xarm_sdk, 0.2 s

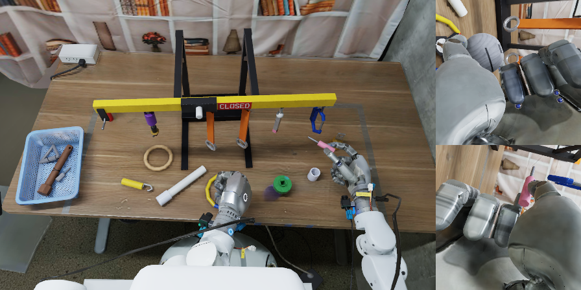R 467 -319 192, 60 80 0, -70 52 49, 11, tips -50 -151 232, -51 -170 232, -27 -142 137, -6 -144 132, 16 -145 128. L 359 -9 163, 62 48 -62, 77 -53 35, 56, tips -54 137 229, -55 207 229, -21 153 128, -1 156 123, 20 157 118. Camera 0 -1 1015, 50 1 -87, 2 -100 0
right.set_servo_cartesian([467.1, -319.1, 191.7, 90.2, 60.4, 143.4])
right.set_gripper_position(98)
right.move_thumb(-50.1, -151.4, 231.8)
right.move_index(-51.2, -170.3, 232.1)
right.move_middle(-26.7, -142.1, 136.7)
right.move_ring(-5.8, -143.6, 132.2)
right.move_little(16.0, -145.0, 128.4)
left.set_servo_cartesian([358.5, -9.0, 162.9, 150.5, -44.2, 76.9])
left.set_gripper_position(502)
left.move_thumb(-54.3, 136.7, 228.6)
left.move_index(-54.9, 206.6, 228.9)
left.move_middle(-21.3, 152.9, 127.6)
left.move_ring(-0.7, 156.2, 123.3)
left.move_little(20.2, 157.2, 118.2)

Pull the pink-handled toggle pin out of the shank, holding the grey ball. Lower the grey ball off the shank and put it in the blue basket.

right.set_servo_cartesian([467.0, -318.9, 191.5, 90.2, 60.3, 143.4])
right.set_gripper_position(0)
right.move_thumb(-50.4, -150.8, 232.0)
right.move_index(-51.0, -169.9, 231.9)
left.set_servo_cartesian([346.4, 23.1, 161.7, 154.3, -40.6, 78.3])
left.set_gripper_position(334)
left.move_thumb(-54.6, 136.0, 228.6)
left.move_index(-54.6, 205.8, 229.0)
left.move_middle(-21.3, 153.0, 127.5)
left.move_little(20.1, 157.3, 118.2)
